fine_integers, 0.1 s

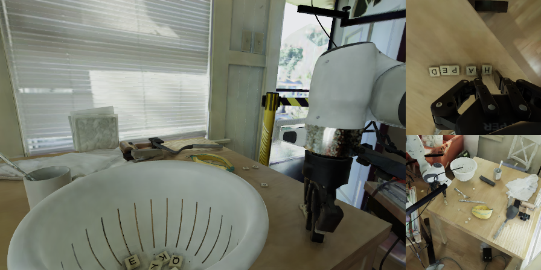R 355 64 17, 0 0 -100, 0 100 0, 30. Camera 498 451 291, 23 -95 -23, -97 -24 2
35526,6375,1688,18,-31402,-8,3004

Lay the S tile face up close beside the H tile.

35748,6404,1707,8,-31408,-9,2966
